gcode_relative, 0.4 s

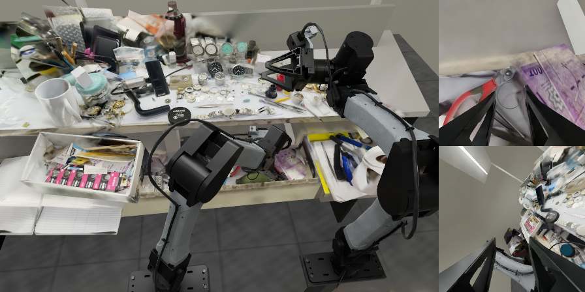R 343 -50 393, 10 99 3, 48 -2 -88, 55. L 363 -55 19, 62 -7 -78, -12 -99 0, 48. Camera -221 122 812, 63 -6 -77, -9 -100 0

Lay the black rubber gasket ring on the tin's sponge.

T2 G91 G1 X0.8 Y-0.4 Z-1.2 A-0.1 B0.0 C0.0 S48.8
